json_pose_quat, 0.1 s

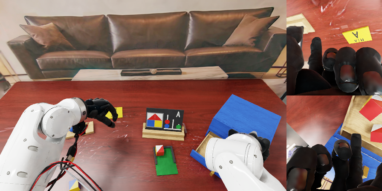R 407 -320 91, -10 10 -99, -36 92 13, 40, tips -59 -130 167, -31 -175 165, -30 -151 102, -14 -149 95, -3 -130 70. L 537 108 127, -16 -63 -76, 97 2 -22, 23, tips -23 140 199, -9 161 188, -1 133 118, 2 131 100, 14 126 83. Camera 165 -9 616, 73 1 -68, 1 -100 0
{"right": {"position": [0.407, -0.320, 0.091], "rotation": [0.039, 0.185, -0.980, -0.059], "gripper": 0.040, "thumb": [-0.059, -0.130, 0.167], "index": [-0.031, -0.175, 0.165], "middle": [-0.030, -0.151, 0.102], "ring": [-0.014, -0.149, 0.095], "little": [-0.003, -0.130, 0.070]}, "left": {"position": [0.537, 0.108, 0.127], "rotation": [0.163, 0.629, 0.695, -0.307], "gripper": 0.023, "thumb": [-0.023, 0.140, 0.199], "index": [-0.009, 0.161, 0.188], "middle": [-0.001, 0.133, 0.118], "ring": [0.002, 0.131, 0.100], "little": [0.014, 0.126, 0.083]}}

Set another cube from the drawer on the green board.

{"right": {"position": [0.405, -0.322, 0.081], "rotation": [0.041, 0.181, -0.981, -0.061], "gripper": 0.044}, "left": {"gripper": 0.026, "thumb": [-0.022, 0.140, 0.199], "little": [0.014, 0.126, 0.084]}}
